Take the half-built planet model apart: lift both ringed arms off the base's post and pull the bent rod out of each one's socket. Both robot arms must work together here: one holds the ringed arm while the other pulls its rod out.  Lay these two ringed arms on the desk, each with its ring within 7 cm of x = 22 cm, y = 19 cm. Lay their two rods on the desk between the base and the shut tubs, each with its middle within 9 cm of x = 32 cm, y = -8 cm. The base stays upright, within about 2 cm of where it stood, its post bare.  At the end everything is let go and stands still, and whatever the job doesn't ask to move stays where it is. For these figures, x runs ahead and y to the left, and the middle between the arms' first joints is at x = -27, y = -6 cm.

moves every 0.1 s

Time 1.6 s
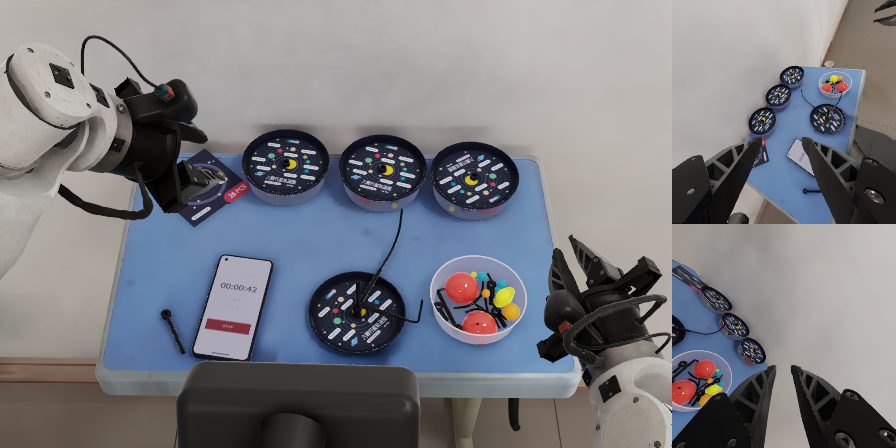C552 R561694390486516598557421521020e556705252 L467681409549576542536526410049e396674329

R488509493505497483500 L529498501493514512500e505458535
R488508493505496483500 L529497500493514512500e509456534
R489509493505496482500 L526497500494514513500
R489510493505496482500 L529497499494514512500
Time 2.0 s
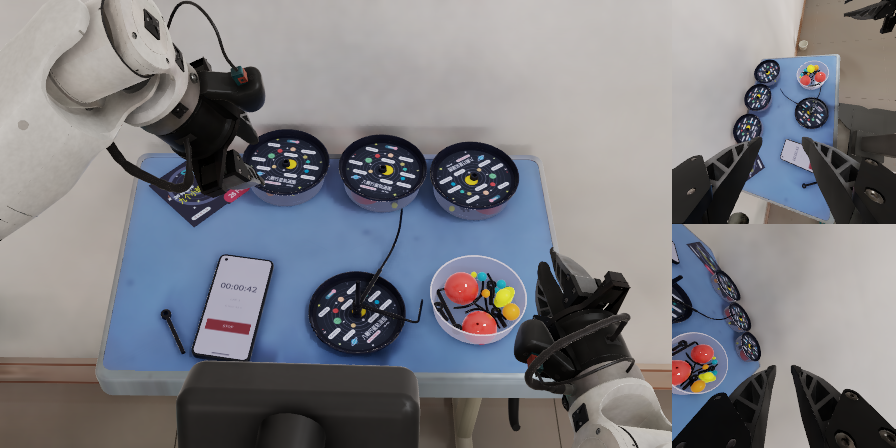C552 R557697387486512598533407517020e558701247 L479680408542587525511522403049e402658342

R488510493505496483500 L528498498494514512500
R489510493506496483500 L527498497494514513500
R489510493506496482500 L527497497493514513500
R489511493505496482500 L527497496493513513500
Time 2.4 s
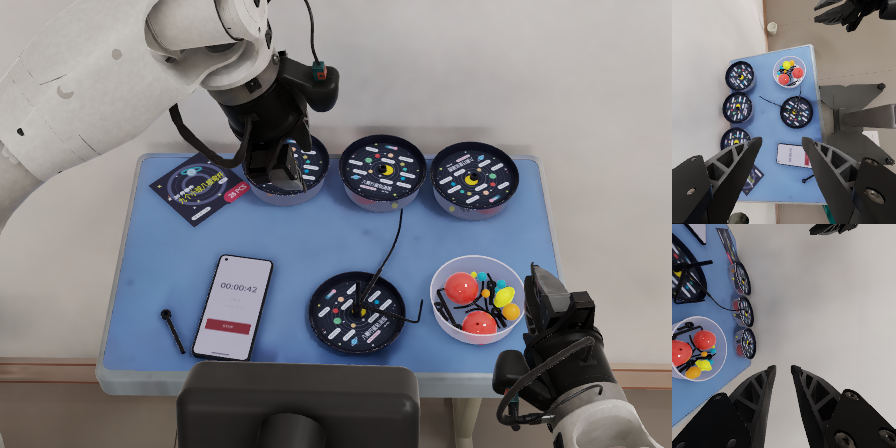C552 R553699385484508598506401509020e561698243 L492680405529595508487512402049e415640352

R488509494505496483500 L525498496494513513500
R489509494505497483500 L525498496494513512500
R490509494505497484500 L525507497496510510500
R491509494504497486500 L525515499497507508500
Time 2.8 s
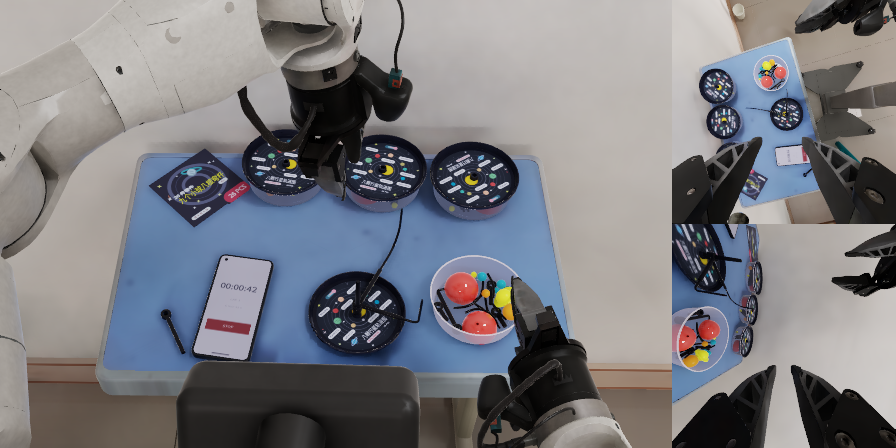C552 R549702383481505598482402502020e564696241 L503682402514599497468502405049e431626355

R494507496502498491500 L515514498498504504500
R497504498501499496500 L510518501
R498502499 L510527502e509503502
R498503499500500498500 L514536498e514505502
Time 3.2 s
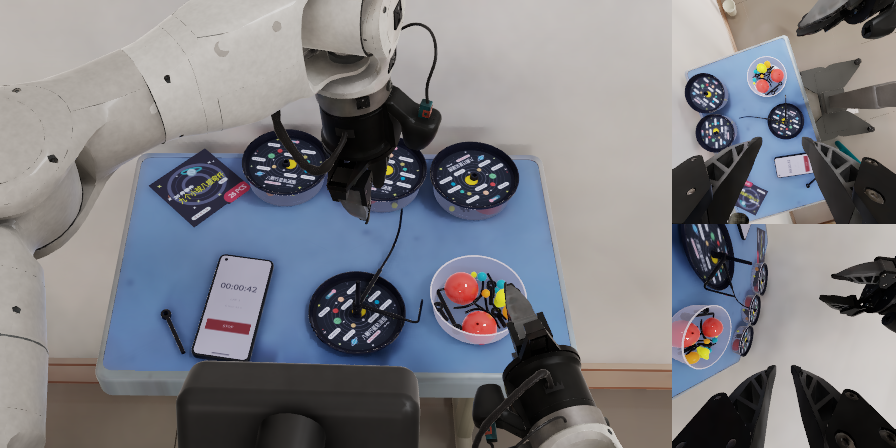C552 R548703382481505598475403500020e565695241 L509691401513599496466501406049e438627356

R499502499 L506522501
L504524500
L505531500
L505538498e509513503
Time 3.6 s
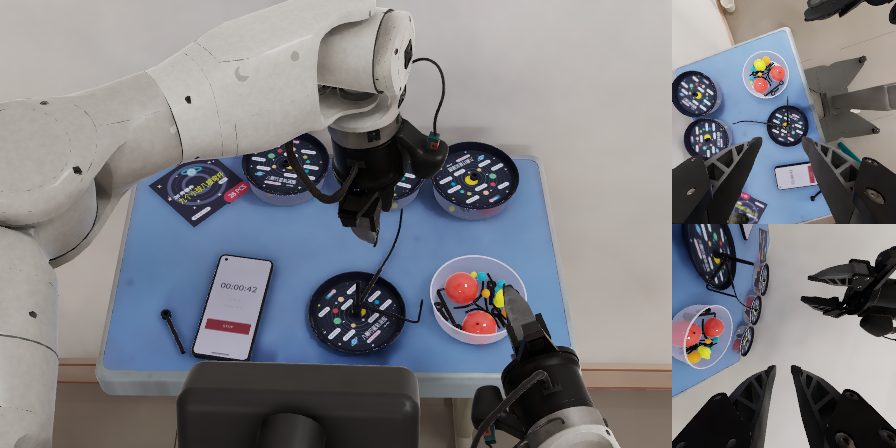C552 R548703382481505598474403500020e565695241 L512702401513599497466501406049e440631357

L504527499e508506501
L501522500
L501521500
L500521499
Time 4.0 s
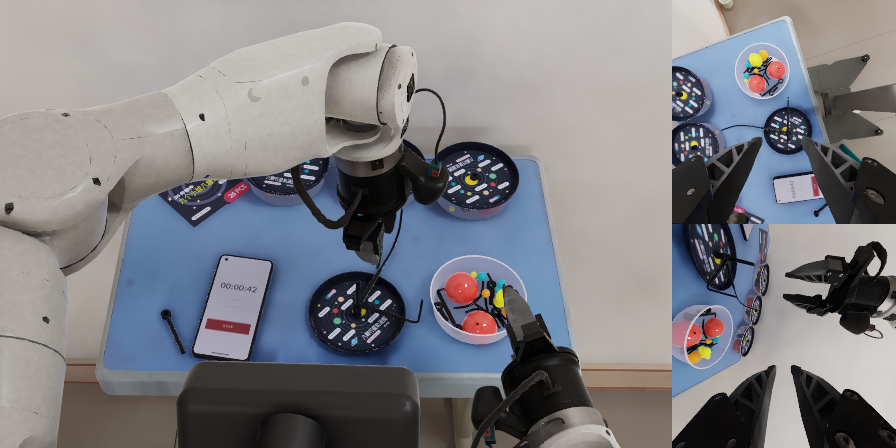C552 R548704382481506598474403500020e565695241 L512711401512599496466501406049e442634357

L501517500
L501514500
L500512500
L500509500
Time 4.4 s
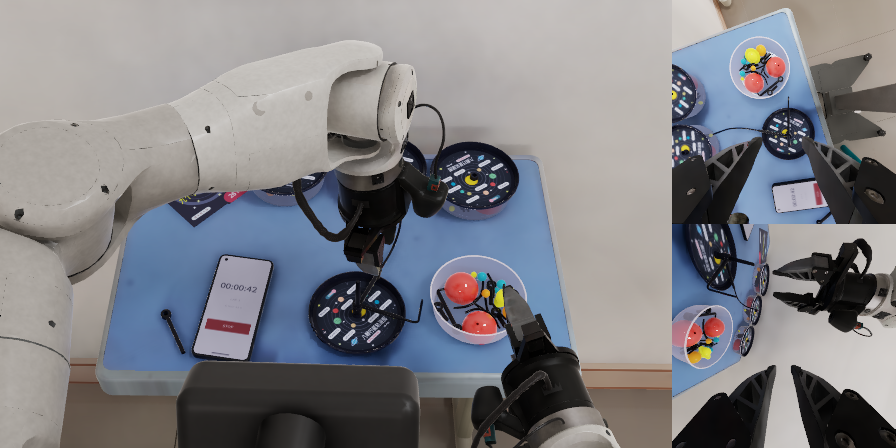C552 R548704382481506598474403500020e565695241 L513716401512599496466501406049e442637358

L500505500
L500505500
L500507500
L500508500e504499500
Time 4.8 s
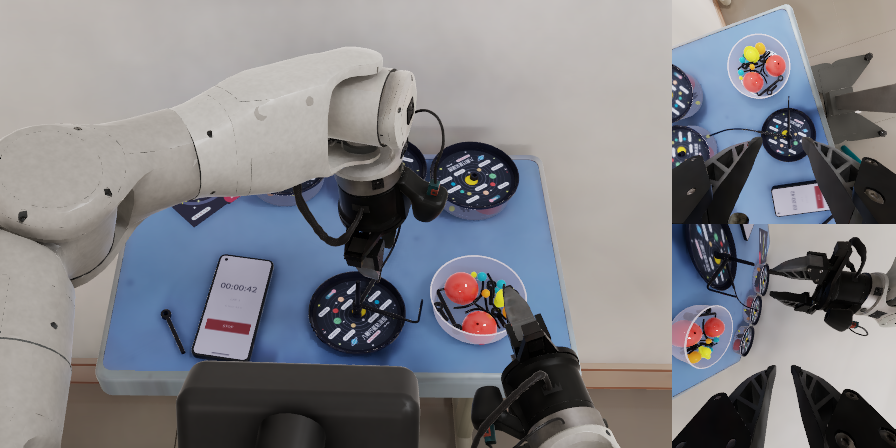C552 R548704382481506598474403500020e565695241 L513718401512599496466501406049e443638358

L500507500e505499500
L499504501
L499502501
hold
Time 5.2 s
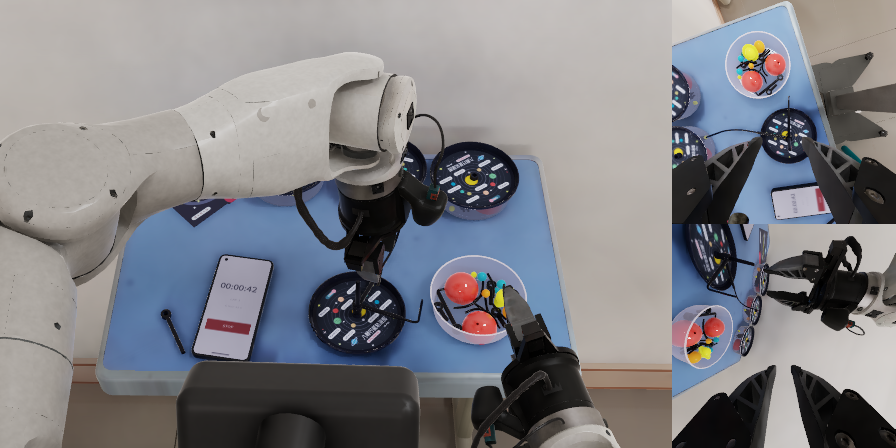C552 R548704382481506598474403500020e565695241 L513719401512599496466501406049e443638358

hold
hold
L501507498499500501471
L502511496499500501471
L505522493500500500483
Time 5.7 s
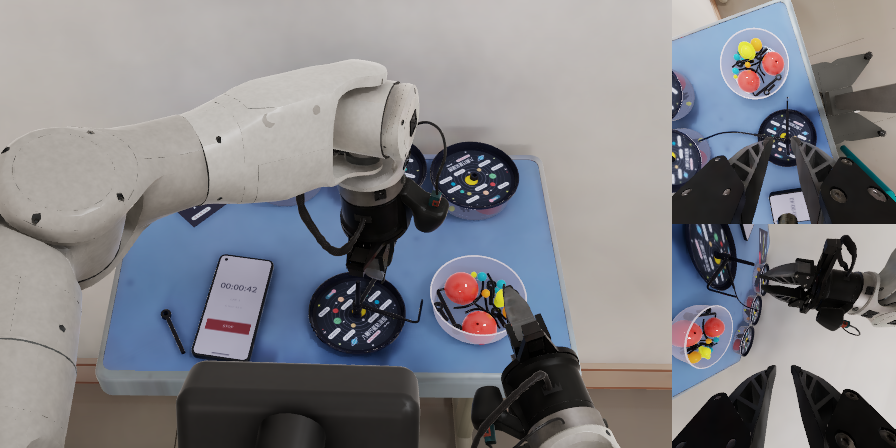C552 R548704382481506598474403500020e565695241 L514723401512599496467500406022e444639358

L506530492
L504523491
L504519495
L504520498
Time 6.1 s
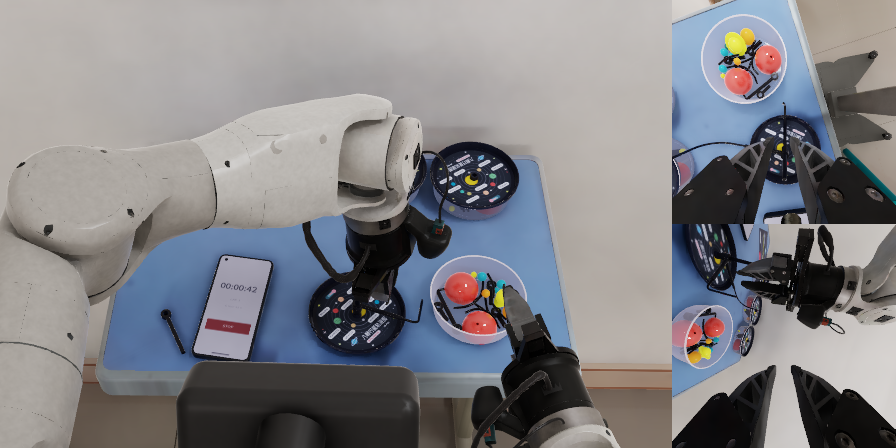C552 R548704382481506598474403500020e565695241 L515732398512599496467501406020e445644357

L503521496
L501514498
L501511499
L502510500
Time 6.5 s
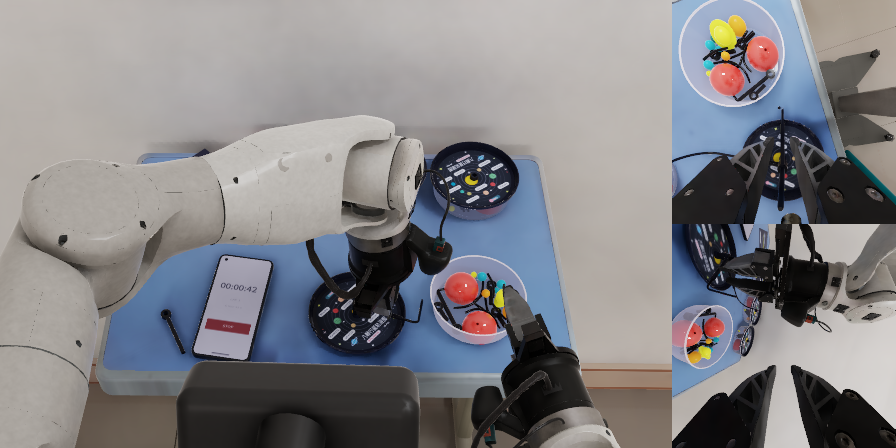C552 R548704382481506598474403500020e565695241 L516738397512599496467500406020e447648357

L502510499
L501508500
L500507500
L500504500
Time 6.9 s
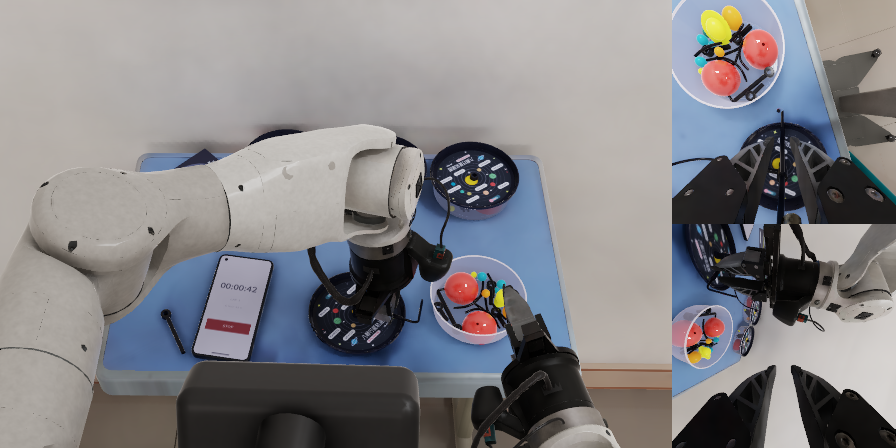C552 R548704382481506598474403500020e565695241 L516741397512599496467500406020e448650357

L501504499
L501505499
L501505499
L501503500499500501480
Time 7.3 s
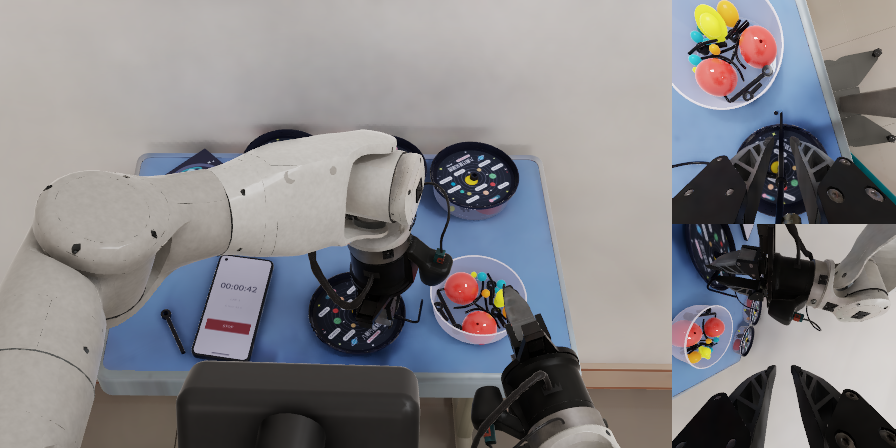C552 R548704382481506598474403500020e565695241 L516742397512599496467500406014e448651357

L501502500499500501480
L500501500500500500492e499505499
Le497504499
hold
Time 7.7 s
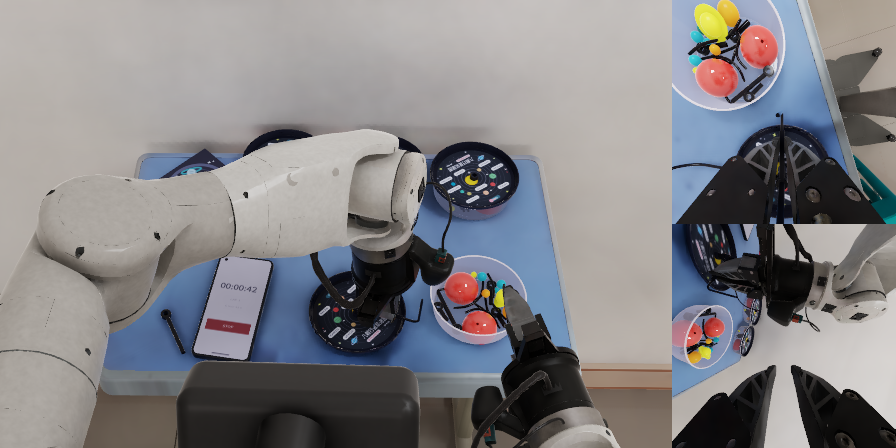C552 R548704382481506598474403500020e565695241 L517742397511599496467500406004e449652356

hold
hold
hold
L500499500499500497497
L500498500498500495497
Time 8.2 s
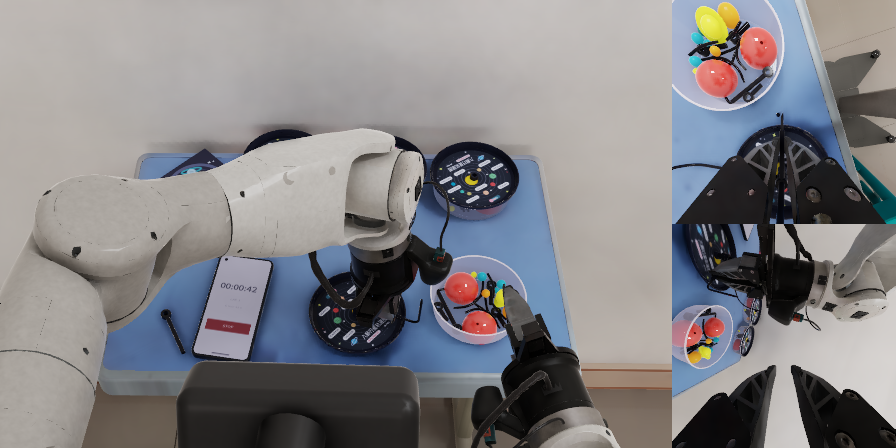C552 R548704382481506598474403500020e565695241 L517742397514599495466500406004e448652357

R496501501 L500495500499500496497
R492502503 L501492500
R485504505 L502480500
R481506507 L502469502
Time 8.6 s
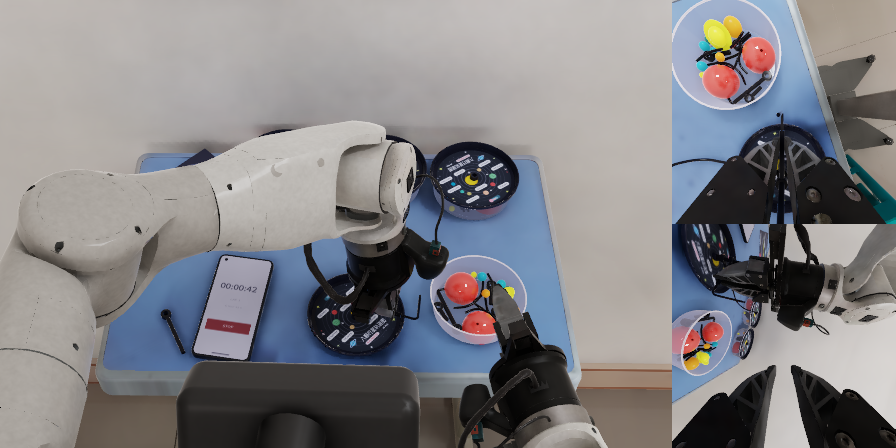C552 R544705384481505598474404500020e564697242 L516738397515599494466499406004e445650357

R479507508 L502463503
R479506508 L501463502
R479506508 L502465503498498497497
R480506508 L502470503496496495497
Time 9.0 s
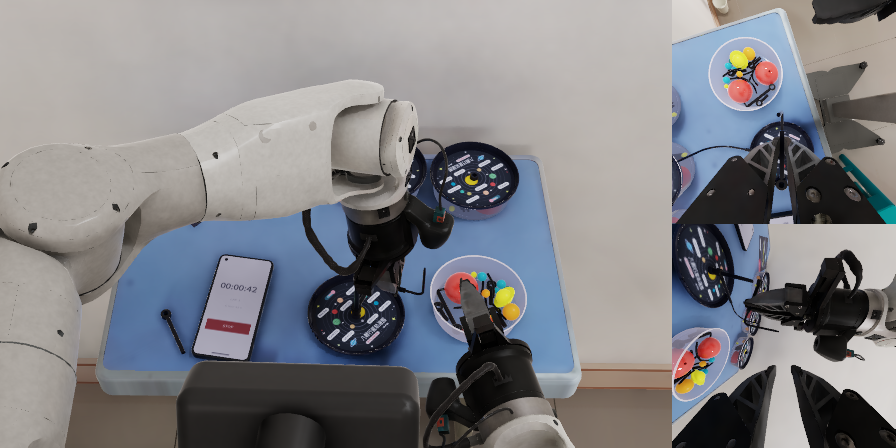C552 R536707387481505598474403500020e561700246 L517725397518598491468497405004e443643358

R487504506 L501481504497496496497
R488504505 L500486505495495494497
R487504505 L501487504493494492497
R486504505 L500488507494494492497
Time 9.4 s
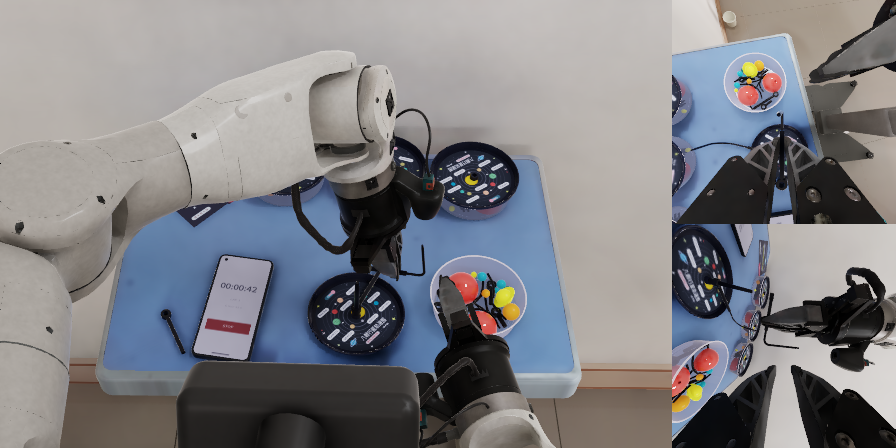C552 R531708389481505598474403500020e559702249 L517719398526595485474492404004e440643358

R492502503 L501492504496497495497
R493502503500499500500 L501493503497497496497
R493503503 L501493502496496496497
R493502503 L500494503496496496497
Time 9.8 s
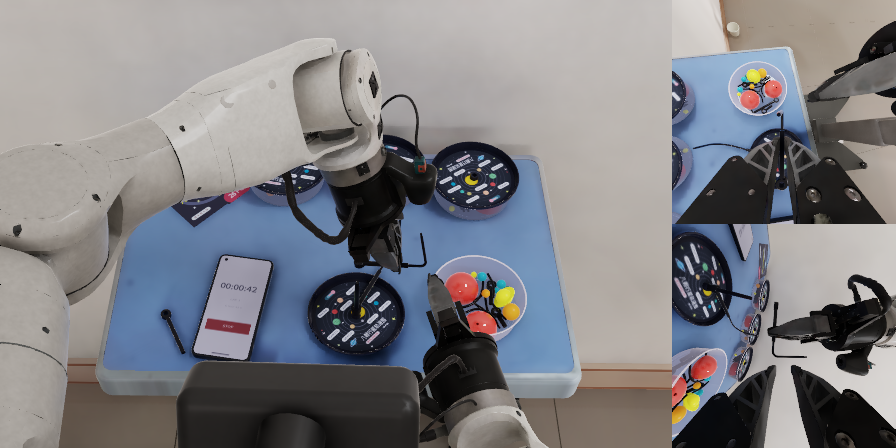C552 R528709390480505598474404500020e558703250 L517717398532593480478487403004e440644358

R494502503 L500494504497497496497
R494502503 L501494503497497496497
R495502502 L501495502498498497497
R496501502 L500496502498498497497
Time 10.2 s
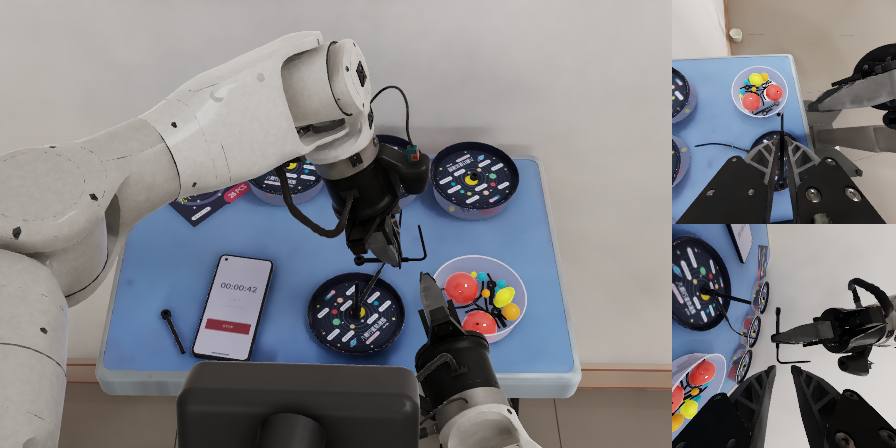C552 R526710391480505598474403500020e557704251 L517715399537590478480484403004e439645357

R496501502 L500495502498498497497
R497501501 L500496502
L501497502
L501498501
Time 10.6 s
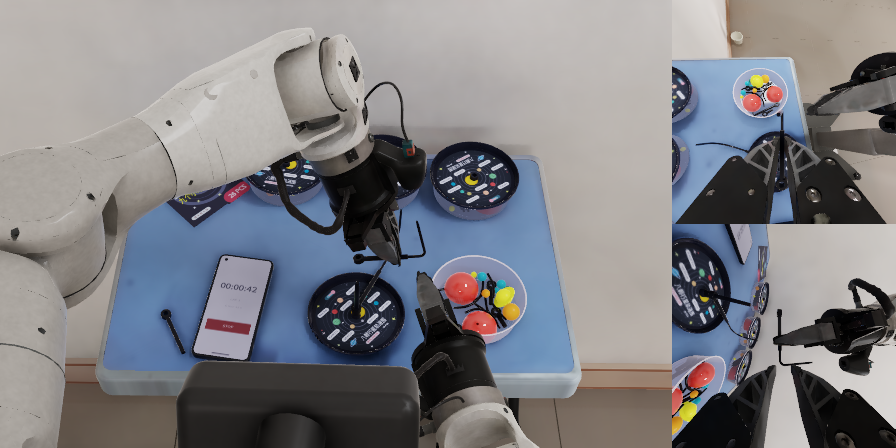C552 R525710391480505598474403500020e557704252 L517715399538589477482483403004e439645357

L501498501
L501498501
L501498501
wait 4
R499501504
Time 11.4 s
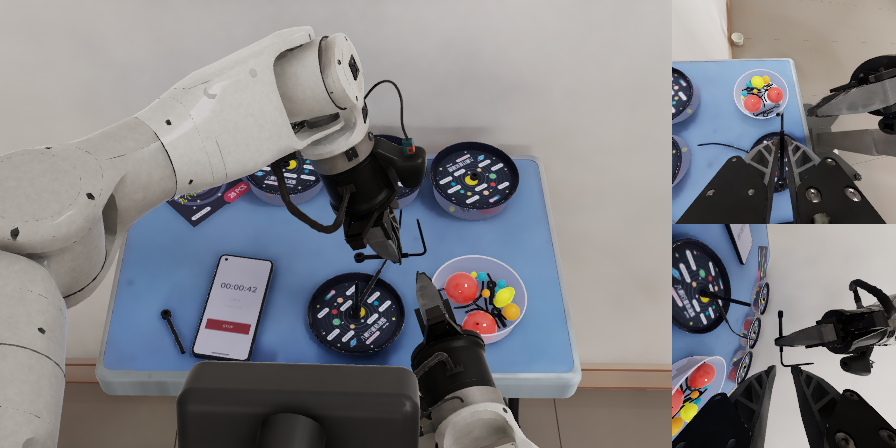C552 R525710391480505598474403500020e556704252 L517714399539589477482483403004e439645357

R498502508498500500500
R497502513
R496500514498499500500
R496501513
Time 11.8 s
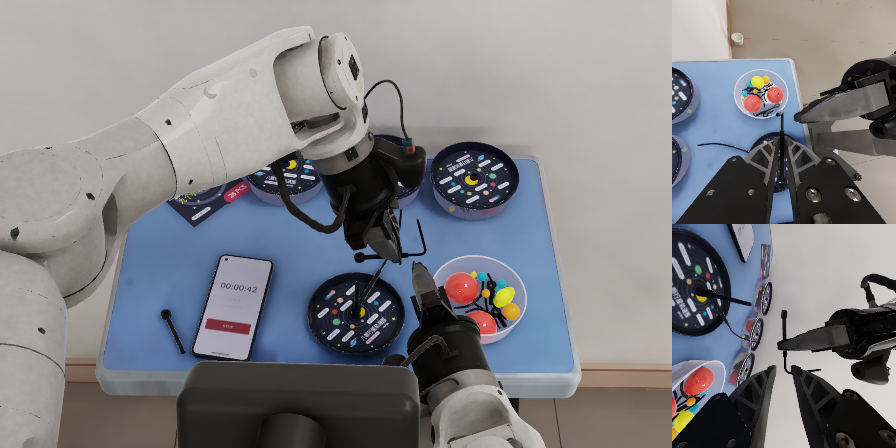C552 R525711396479508598474404503020e556706257 L517714399539589477482483403004e439645357

R497500510498499500500
R497501507
R498499506
R498501506
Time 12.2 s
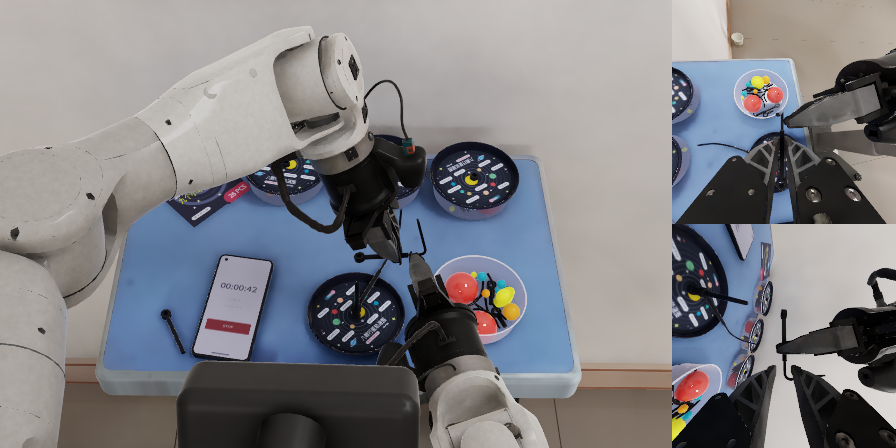C552 R524711399479510597473404504020e555708260 L517714399539589477482483403004e439645357

R498501506
R498501506
R498500504
R498500503
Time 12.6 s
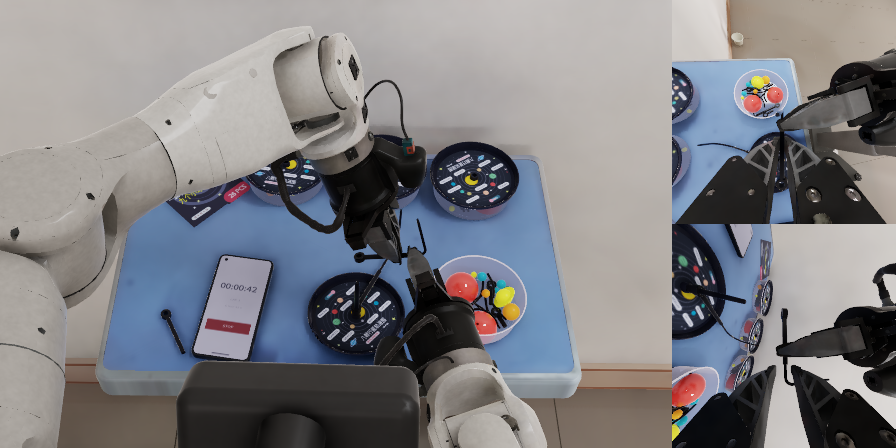C552 R523712401479510597474404504020e555708262 L517714399539589477482483403004e439645357

R499500502500500501480
R499501501500500501480
R500500500500500500491
R500502500
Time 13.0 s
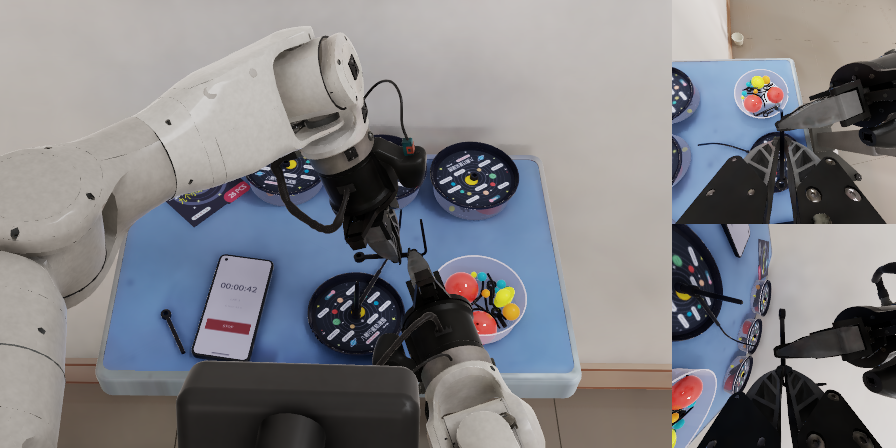C552 R523711402479510597474403504002e555708263 L517714399539589477482483403004e439645357

R500502500
R500502499
R500502499
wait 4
R503501500
R505500500
R508499499
R511498499
R512498500
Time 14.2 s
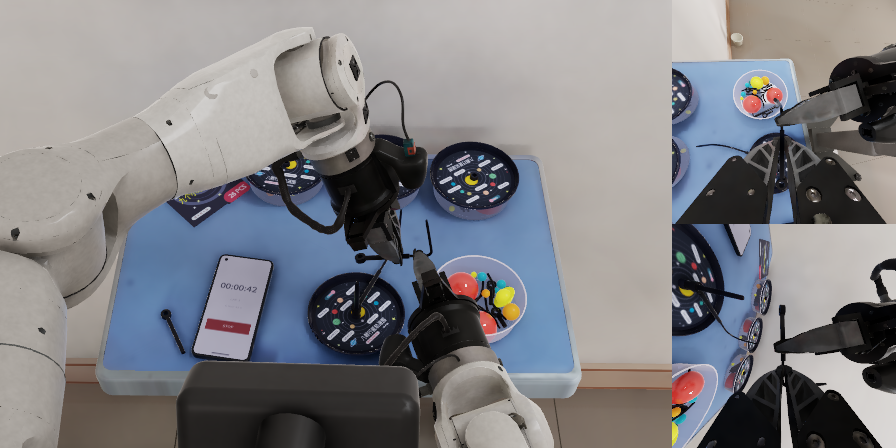C552 R525711401478510597474403504002e556708262 L518714399539589477481483403004e439645357

R509498500
R508498500
R506495500
R507493501
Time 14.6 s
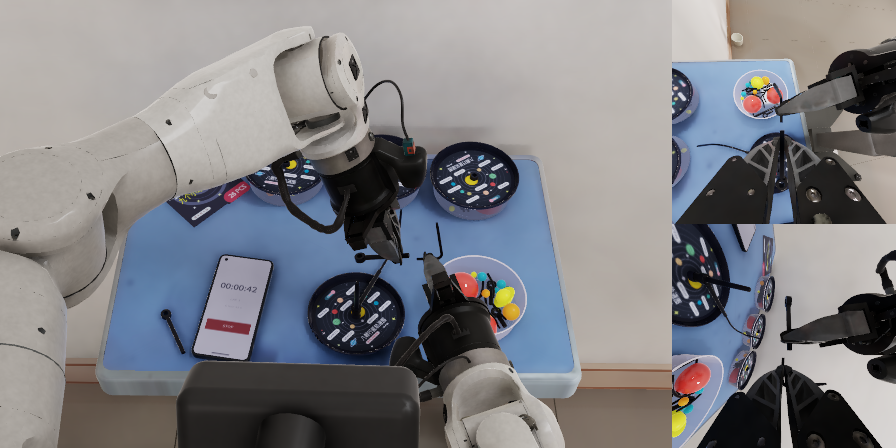C552 R528712401479511597474404506002e557708261 L518714399539589477481483403004e439645357

R505493501
R503494501
R502494500
R501494501
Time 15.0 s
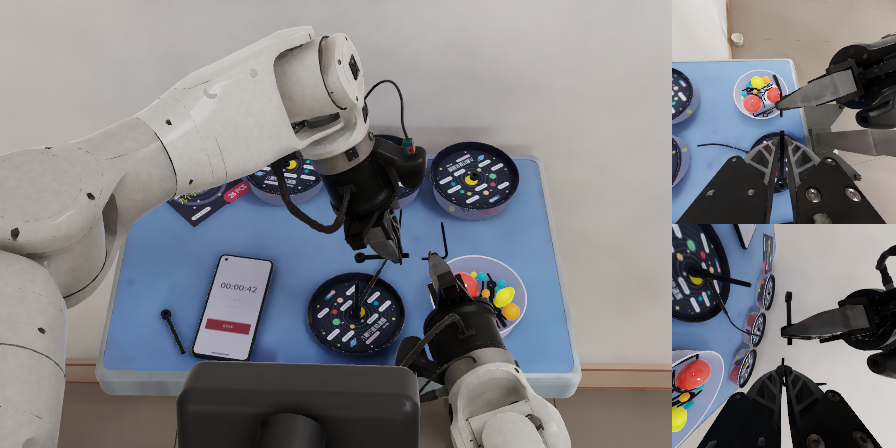C552 R529711401479511597474404506002e558707261 L517714399539589477481483403004e439645357

R501494501
R500494501
R500494501
R500496501
R500497501
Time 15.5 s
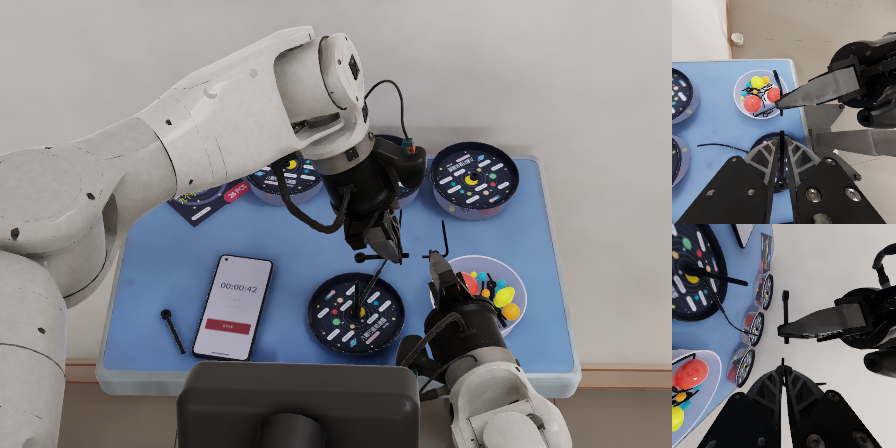C552 R529710401479510597474404505002e558707261 L517714399539589477481483403004e438645357

hold
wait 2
L492502501500498501497
L484503502501495502497
R496500504497501502499 L474505503501492503497
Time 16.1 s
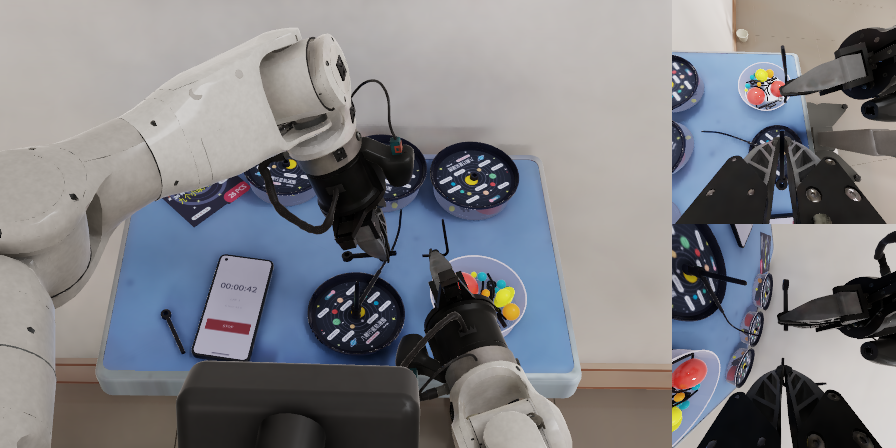C552 R529710401479511597474404506002e558708262 L512715401538590480487484402004e434645357

R492501507494502503499 L470506502501490504497
R489500508495502503499 L469506503501490503497
R485501511492503504499 L470506501500491503497
R481503515489504505499 L469508501500490503497
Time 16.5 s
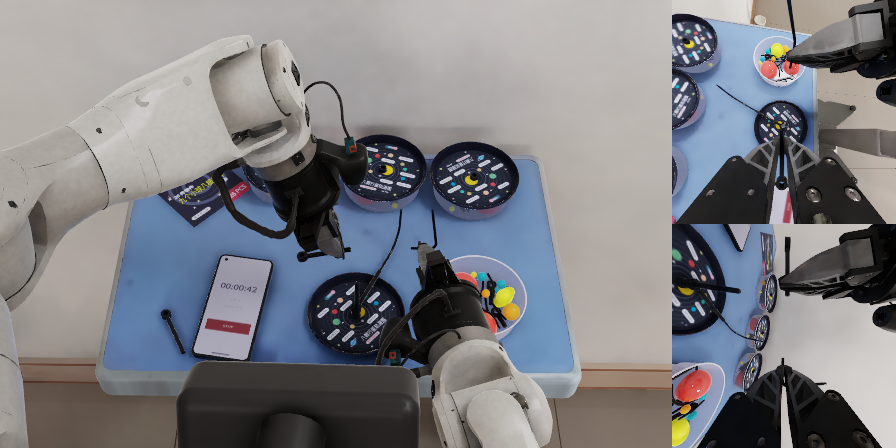C552 R525711405483521596480404517002e553710267 L499717404536593487503485401004e423645355

R480500516490504506499 L470508501500490503497
R479503517489504506499 L470508501500490503497
R478505518487505506499 L469508502501490504497
R480503516489504505499 L474508502500492503497
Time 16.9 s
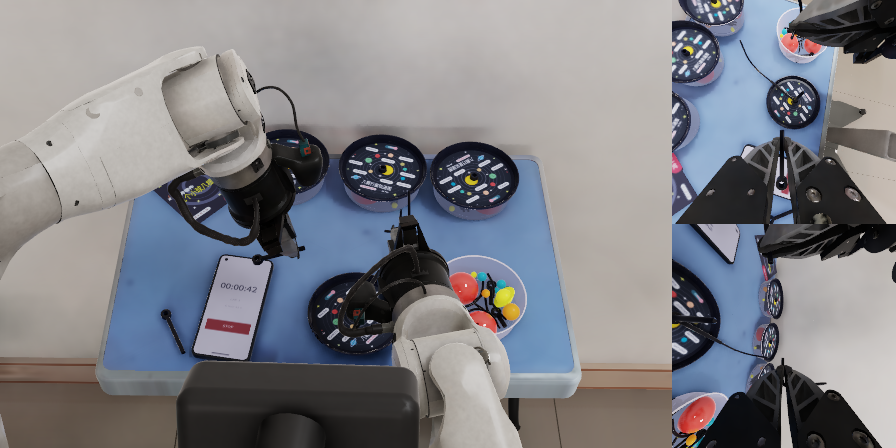C552 R518713412487535593490407534002e543712279 L485720406532595494519487403004e414646351

R479504516489504506499 L474508501500492503497
R478508518487505506499 L470509502501490503497
R480504515490504505499 L475508501500492502497
R480506516489504505499 L477509501500492502497
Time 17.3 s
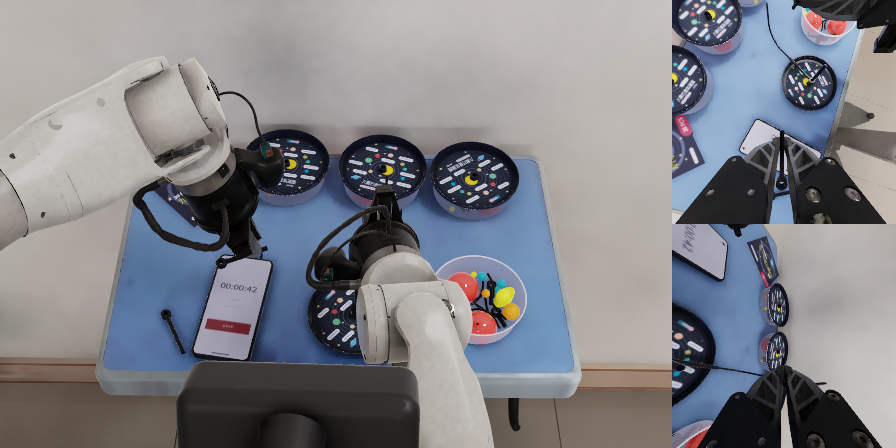C552 R511716419489549587500413549002e534710291 L474723408529596499532490406004e407647348

R478512517486505506499 L472510502501490503497
R482506515490504505499 L477509501500492503497e490497494
R483510515489504505499 L480509500500493503497e493496495
R480517516485505506499e490486536 L472511504501491504497
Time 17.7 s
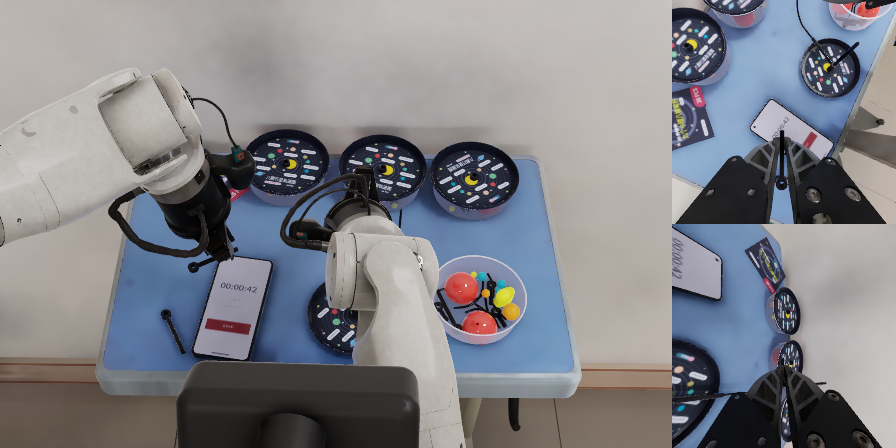C552 R503720425489562578512423563002e526706302 L463727410524597504544493410004e403647346

R484511513490504505499e499489529 L478509501500493502497
R486513513490504504499 L481511500500493502497
R483524513484505506499 L476514503501491503497
R481528513482506508499 L471521502500489504497
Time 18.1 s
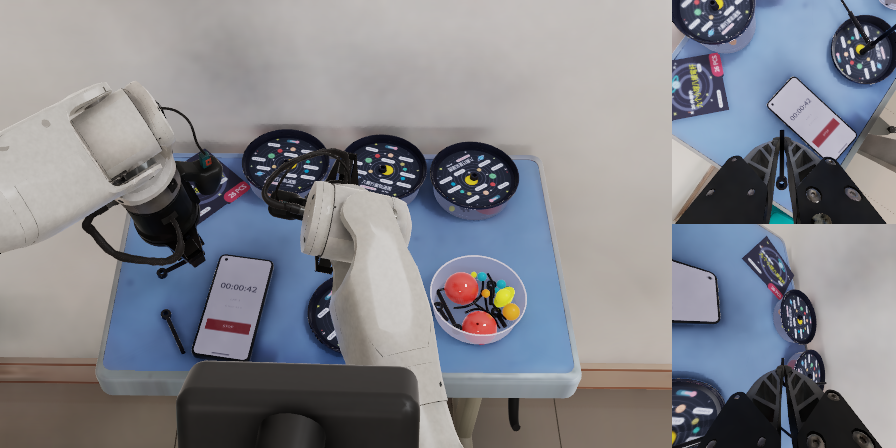C552 R497727431488574566523437574002e524700315 L453732412519598509555497417004e400650343

R486528511484506507499e499479533 L477520501500490503497e496503496
R492521505489504504499e508487524 L485514500500494502497
R498517504492502502499 L490513500500496502497
R496518502493502503499 L494514501500496501497
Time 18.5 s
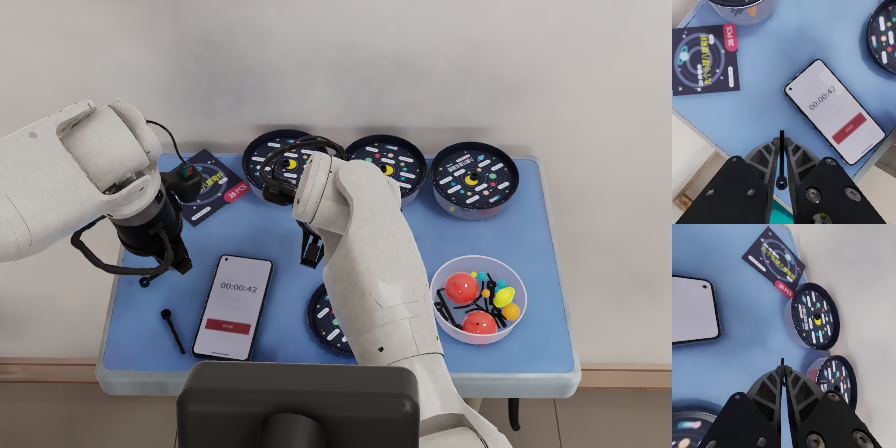C552 R494736433485582555532451581002e524694324 L447738413515598511563499422004e399651342

R498518501493503503499 L494515499499496501497
R497514500494502502499 L496511499500497501497e502497502
R498511500496501501499e507495509 L499510499e502494503
R498509500e509498507 L499508500
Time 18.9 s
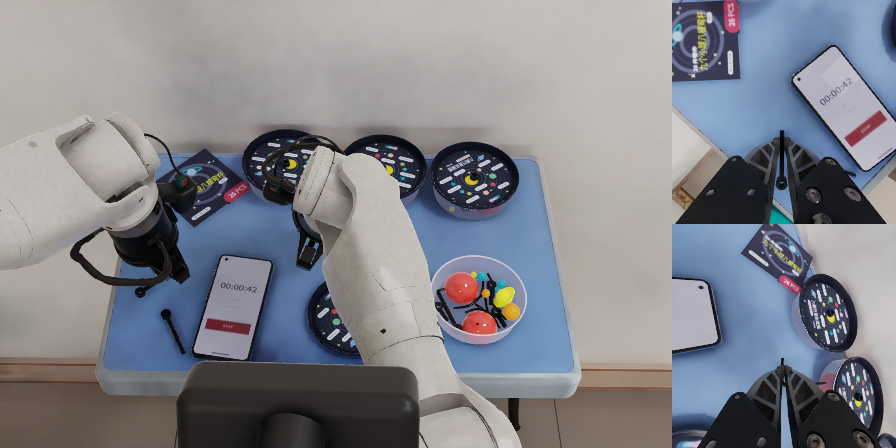C552 R493741434483585550536458583002e525692327 L445742413513598511566500425004e399651342

R502509500499500499499 L501507500500499500497
R500508499 L501507499
R500508499499501500499 L502507498e504494504
R500506499 L502504499e504490505
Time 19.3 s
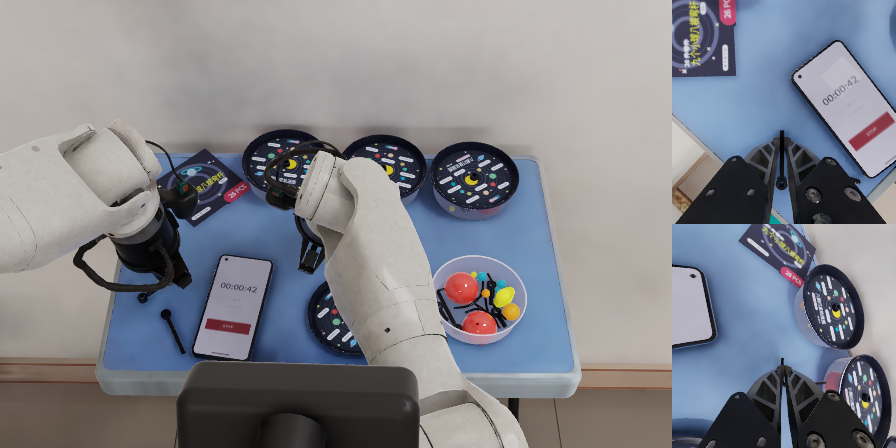C552 R494743434484586549536458584002e526692328 L445745413513598511567500425004e400651343

R499504499e506499503 L499502501
R498504499e507499504 L501504500
R501504500500499499519 L502504499500500500517
R500503499499500499519 L502503498499500500517e504493504
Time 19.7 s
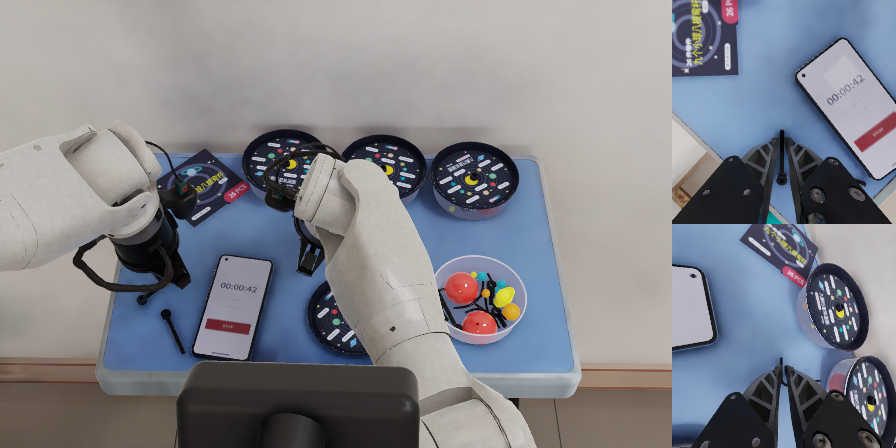C552 R493744434484586549536459584012e528691328 L444746413513598512567500426013e401650344

R501502499499500499513 L502502499499500500512e504492504
hold
R499502498
R499502499 L502500499
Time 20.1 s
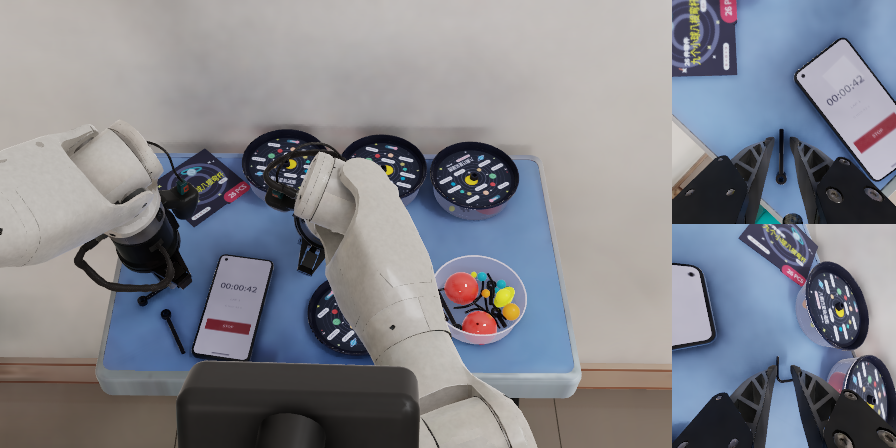C552 R493745434484586549536459584019e528691328 L445746413513599512567500426020e402648344

hold
hold
hold
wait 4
R500494500 L500495500
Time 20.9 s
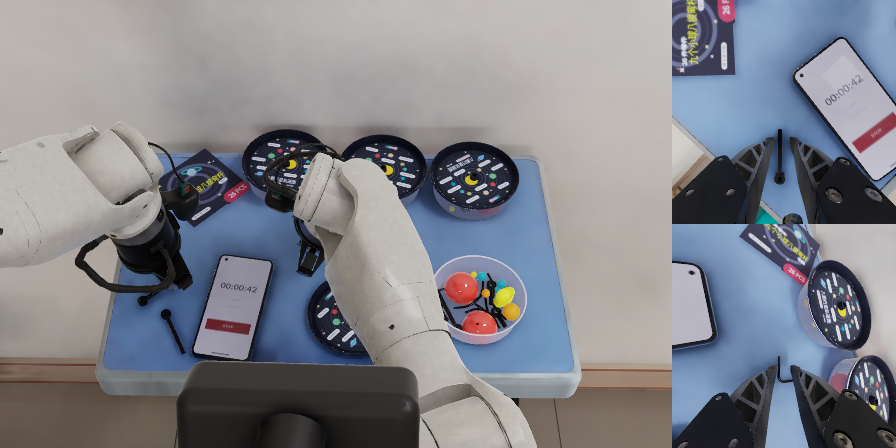C552 R493745433484586548536460584019e528691328 L445746413512599511567500425020e402648344

R500489500 L500490500
R502476501505497500500 L502479500501499499500
R504468501509494500500 L504470500501498499500
R507465498512491499500 L511467501501497499529e498479499
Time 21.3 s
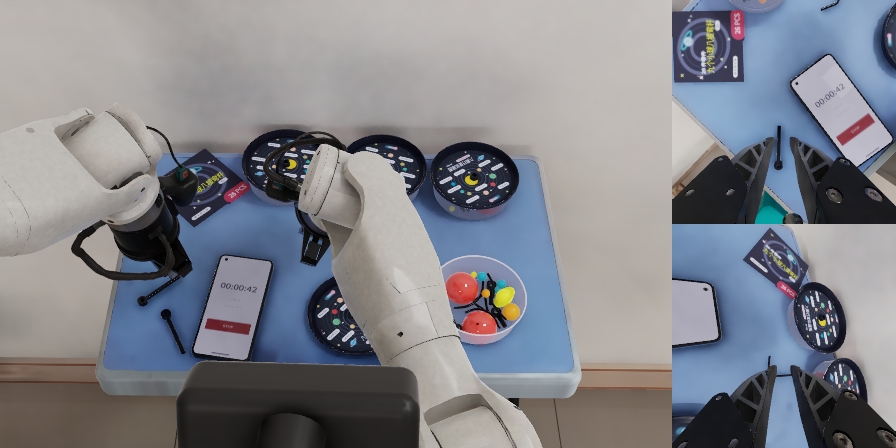C552 R494735434481582554530453583019e531694326 L446737413513598512568500427025e400644343

R509465496515489499500 L516469501501496499529e501480501
R514467494516488499500e532518482 L520474499501496500517
R518470492516488499500e535517481 L526477499501496499500
R523472491516488499500 L530481499501496499500
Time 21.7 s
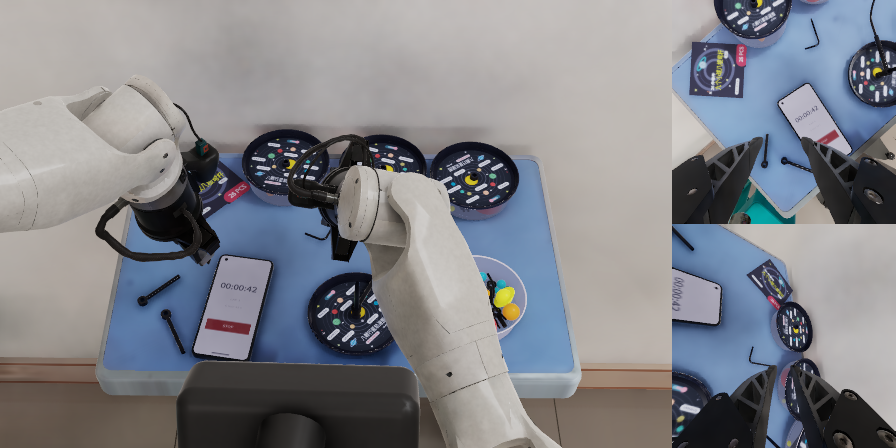C552 R499721431472569567514434574019e543701318 L455726412514598514573499432048e402637345

R524475489516488499500 L530485499501496500500
R530478489516489499500 L532490497501496500500
R531481487516489499500 L533491498501496500500
R521490492509494499500 L521494499e514484507
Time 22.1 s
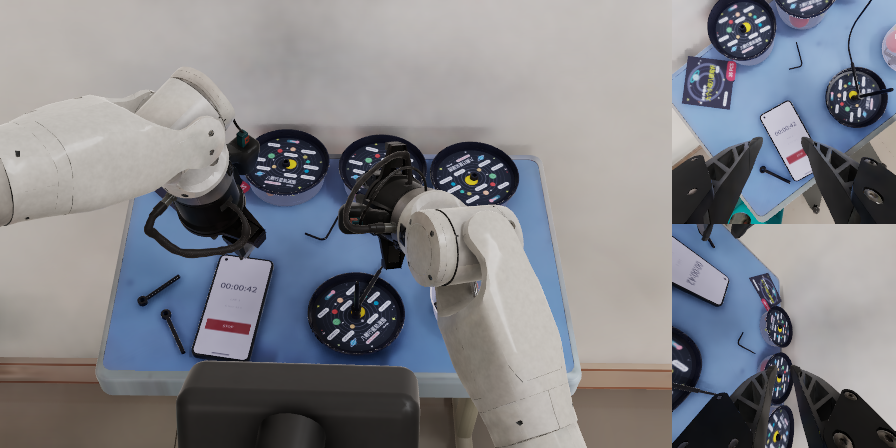C552 R509713427462555575502420560019e556705308 L468722410513598515577500436048e408634348

R521493491509494499500 L521495500501498499500e517481507
R526488489513489500500 L525495500502496500500
R524495491508494499500 L520497499
R524495491509494499500 L520498499500498500500
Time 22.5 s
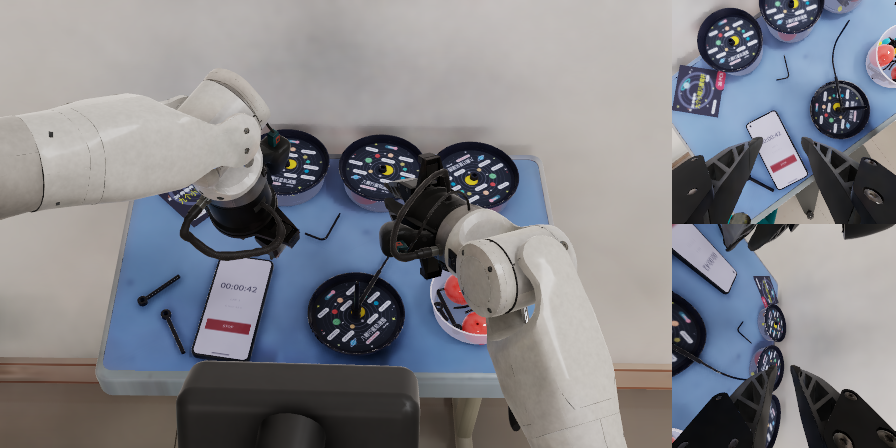C552 R517709423454545577494412547019e565705301 L476721410513598517580500440048e415629351

R526490488514490500500 L527497500501496499500e524487508
R525498492508495499500 L522497500e521485506
R523498491508494499500 L517498501501497501500
R527493488513489499500 L526499500501495500500
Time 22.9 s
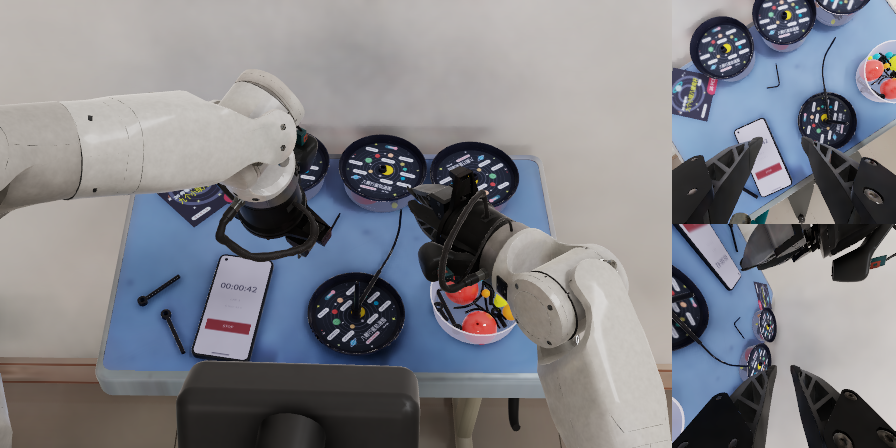C552 R525706418444532576487406531019e573704293 L486720409512597519583500444048e423625353

R526499492508494499500 L522499499
R525501492508494499500 L520500500501497499500
R528496488513490499500 L528501499500496499500
R526502492508495499500 L523500498
